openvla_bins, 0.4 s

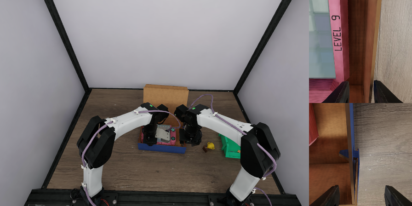R 173 214 786, 2 71 71, 100 5 -8, 43. L -21 206 794, -2 70 72, -4 72 -70, 23. Camera 804, 1 -68 -73

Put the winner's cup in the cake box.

141 115 119 124 103 94 128 98 100 124 131 104 99 68
